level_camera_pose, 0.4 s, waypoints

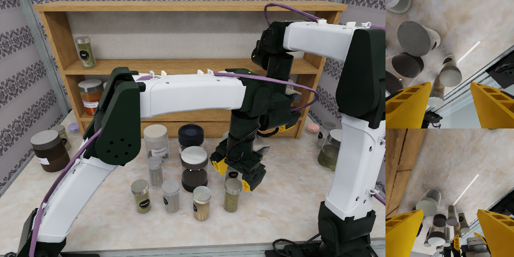R 223 352 554, 1 100 -2, 57 -2 -82, 93. L 104 414 386, -1 100 0, 70 0 -71, 66. Camera 530, 0 57 82, 100 0 0
R556588388501600498557498418093 L526604346499600500570500429066

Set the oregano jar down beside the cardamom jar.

R561586390512599508567499426093 L529615348504600502571499429066
